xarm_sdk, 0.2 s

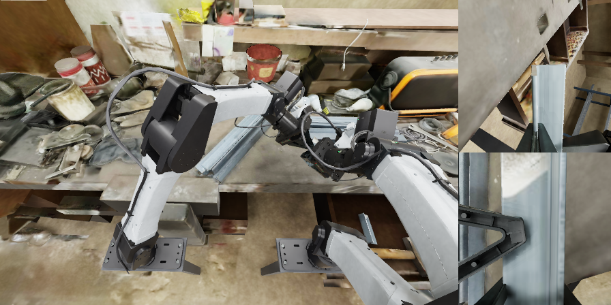R 238 -227 112, 56 28 -78, -44 -70 -56, 30. L 280 -237 122, -28 -77 -58, -29 -51 81, 3. Camera -62 3 561, 58 1 -81, 1 -100 0
right.set_servo_cartesian([238.3, -226.8, 112.4, -144.2, -15.5, -43.0])
right.set_gripper_position(260)
left.set_servo_cartesian([279.6, -237.0, 122.3, 125.6, -4.6, -23.4])
left.set_gripper_position(26)

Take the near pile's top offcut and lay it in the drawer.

right.set_servo_cartesian([238.4, -226.8, 112.3, -144.2, -15.5, -43.0])
right.set_gripper_position(37)
left.set_servo_cartesian([279.9, -236.9, 122.4, 125.5, -4.6, -23.4])
left.set_gripper_position(0)
